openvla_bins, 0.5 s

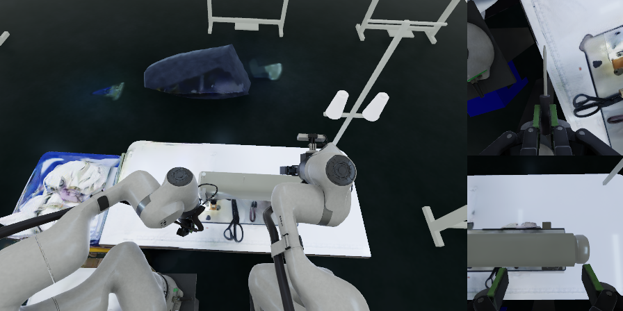R 228 54 920, -3 6 100, 100 2 3, 90. L -159 266 971, -5 62 78, 36 -72 59, 14. Camera 1197, 2 -54 -84

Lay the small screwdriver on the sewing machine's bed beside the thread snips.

128 128 128 128 128 128 254 128 128 128 128 128 128 0
